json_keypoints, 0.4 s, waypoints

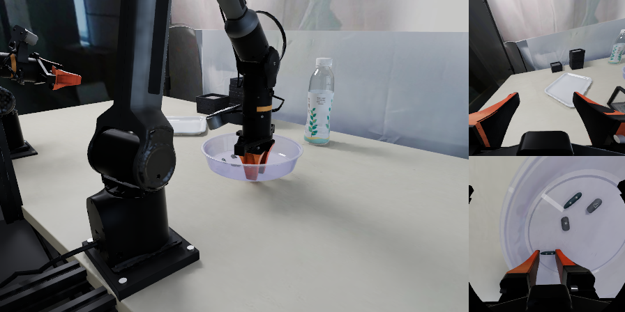R 304 -244 14, 0 0 -100, 96 27 0, 33. L 170 294 177, 98 3 -21, -1 -98 -18, 100. Camera -194 -637 289, 69 63 -36, 67 -74 0
{"right": {"points": [303.9, -243.6, 134.4, 278.8, -251.1, 14.3, 330.2, -236.4, 14.5]}, "left": {"points": [52.8, 290.1, 201.7, 169.7, 234.8, 166.1, 170.5, 352.7, 187.0]}}

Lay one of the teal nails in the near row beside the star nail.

{"right": {"points": [301.7, -241.1, 158.1, 281.3, -245.9, 37.8, 324.6, -234.1, 38.4]}, "left": {"points": [52.8, 290.0, 201.7, 169.7, 234.6, 166.2, 170.5, 352.6, 187.1]}}
